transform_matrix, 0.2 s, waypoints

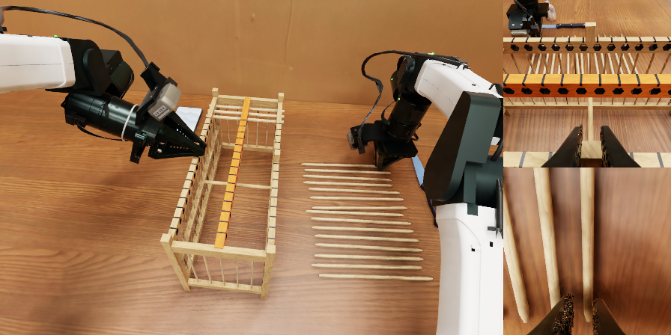R 502 -318 20, 2 -1 -100, 100 6 2, 14. L 352 79 187, -3 -91 -40, -100 4 0, 12. Camera 23 -31 523, 66 3 -75, 7 -100 2
right matrix: -0.063 0.998 0.017 0.502 0.998 0.064 -0.010 -0.318 -0.011 0.016 -1.000 0.020; gripper: 0.014
left matrix: -0.015 -0.999 -0.033 0.352 -0.405 0.036 -0.914 0.079 0.914 0.000 -0.405 0.187; gripper: 0.012

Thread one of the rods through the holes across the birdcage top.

right matrix: -0.053 0.999 0.009 0.500 0.999 0.053 -0.008 -0.316 -0.009 0.008 -1.000 0.008
left matrix: -0.004 -0.999 -0.047 0.352 -0.418 0.044 -0.907 0.079 0.908 0.016 -0.418 0.181; gripper: 0.000
